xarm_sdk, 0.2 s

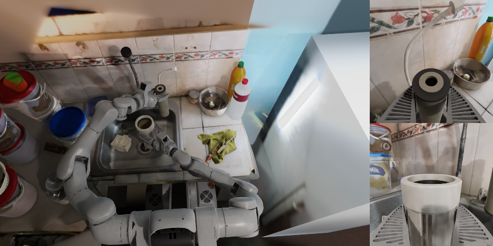R 593 169 62, 74 65 -17, 67 -75 1, 106. L 709 59 252, 68 -47 -56, -57 -82 0, 68. Camera -94 -47 1230, 52 -1 -85, -6 -100 -2
right.set_servo_cartesian([592.6, 169.2, 61.6, 177.3, -80.2, 44.4])
right.set_gripper_position(750)
left.set_servo_cartesian([708.9, 58.8, 251.9, -179.6, -55.6, -35.3])
left.set_gripper_position(479)

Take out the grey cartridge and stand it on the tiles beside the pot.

right.set_servo_cartesian([589.7, 171.1, 60.6, 177.3, -80.0, 44.6])
right.set_gripper_position(604)
left.set_servo_cartesian([705.8, 43.1, 253.4, -179.6, -55.8, -35.4])
left.set_gripper_position(371)
